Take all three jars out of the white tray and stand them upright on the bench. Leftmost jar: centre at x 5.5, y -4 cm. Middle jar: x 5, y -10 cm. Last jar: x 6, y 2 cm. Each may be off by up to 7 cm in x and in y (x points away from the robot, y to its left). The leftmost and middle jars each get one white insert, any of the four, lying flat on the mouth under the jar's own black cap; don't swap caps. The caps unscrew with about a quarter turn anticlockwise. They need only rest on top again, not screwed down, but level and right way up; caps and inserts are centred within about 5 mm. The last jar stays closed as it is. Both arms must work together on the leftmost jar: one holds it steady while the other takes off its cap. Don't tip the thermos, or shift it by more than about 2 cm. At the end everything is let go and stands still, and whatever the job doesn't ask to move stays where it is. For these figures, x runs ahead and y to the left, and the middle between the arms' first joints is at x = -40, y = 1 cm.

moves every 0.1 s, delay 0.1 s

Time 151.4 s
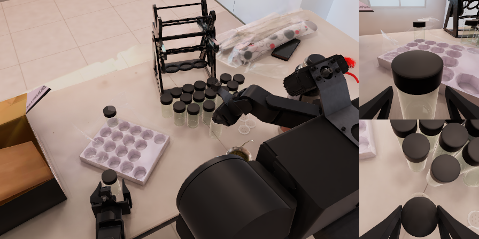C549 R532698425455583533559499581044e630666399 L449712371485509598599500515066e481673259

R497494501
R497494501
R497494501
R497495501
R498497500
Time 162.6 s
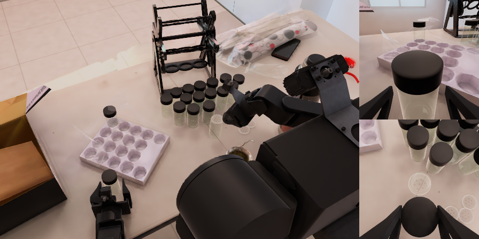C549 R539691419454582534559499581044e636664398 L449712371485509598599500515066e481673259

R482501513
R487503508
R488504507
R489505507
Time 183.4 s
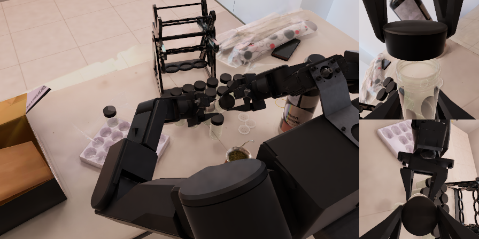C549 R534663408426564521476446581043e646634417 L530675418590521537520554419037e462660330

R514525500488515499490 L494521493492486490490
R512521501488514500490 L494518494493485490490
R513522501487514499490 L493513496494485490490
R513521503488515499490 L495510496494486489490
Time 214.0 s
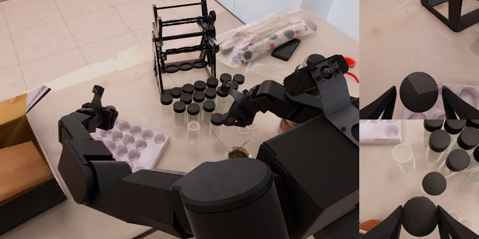C549 R535687411448583521538501592043e636665398 L439702434526557578595500468057e452647332

R461489502502495501490
R462492507502496500504
R462495512501496500500e466489522
R464497517501496500500e469485523
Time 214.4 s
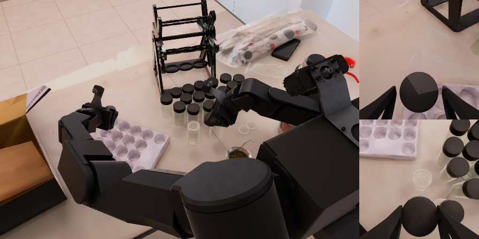C549 R520685411445582518532501595043e623665403 L439702434526557578595500468057e452647332

R469498521501496499490
R480499514
R490509507500500500504
R496514504
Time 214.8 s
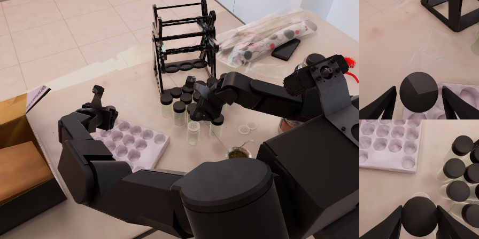C549 R512685416445582517529500596043e615662407 L439702434526557578595500468057e452647332

R498517503
R499517501
R499515500499500499490
R499512500
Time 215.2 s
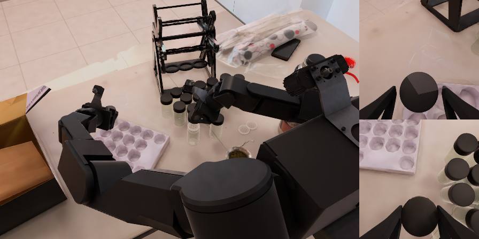C549 R511690416445582516528500596043e615663406 L439702434526557578595500468057e452647332

R499510501500500500504
R499510501
R499511501
R499509501500500499490
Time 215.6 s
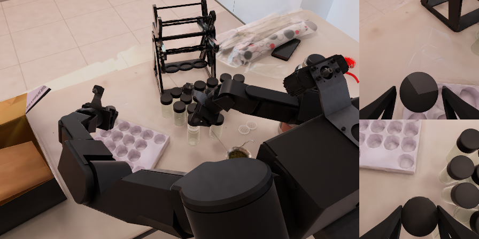C549 R511693417445582516528500596043e615663406 L439702434526557578595500468057e452647332

R499506499
R499503499500500500504
R499502499
hold
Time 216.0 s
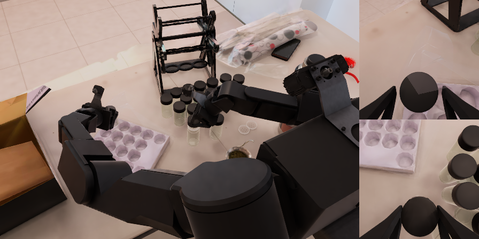C549 R511695417445582516528500596043e615664406 L439702434526557578595500468057e452647332

hold
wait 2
R499500500500500500490
R500502500
R500504500500500500504
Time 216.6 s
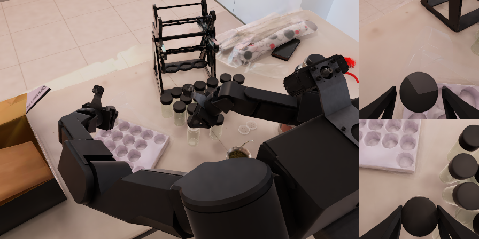C549 R511695417445582516528500596043e615664405 L439702434526557578595500468057e452647332

R500506500
R500506500
R500503500
hold
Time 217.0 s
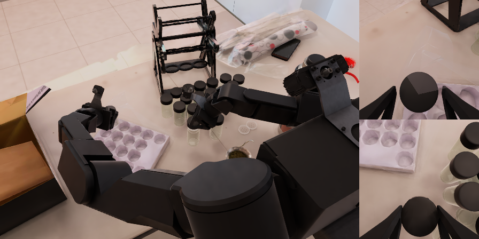C549 R511697417445582516529500596043e615664405 L439702434526557578595500468057e452647332

R500500500500500500490
hold
R500501500500500500504
R500502500
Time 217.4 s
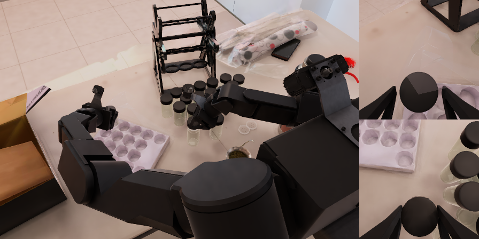C549 R511697417445582516528500596043e615664405 L439702434526557578595500468057e452647332

R500503500
R500504499
R500503499
R500503499500500500490
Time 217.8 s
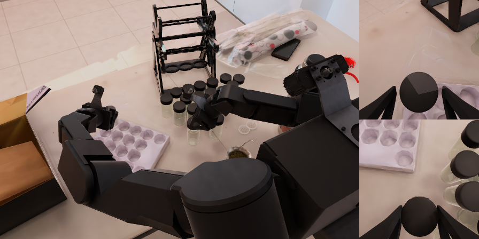C549 R511698417445582516529500596043e615665405 L439702434526557578595500468057e452647332

R500502500
R500501500500500500504
hold
hold
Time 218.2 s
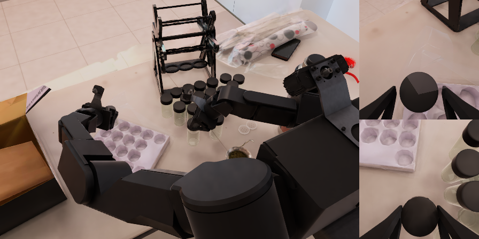C549 R511698417445582516529500596043e615665405 L439702434526557578595500468057e452647332

hold
R500501501500500500490
R499502501
R500503501500500500504
R500504500
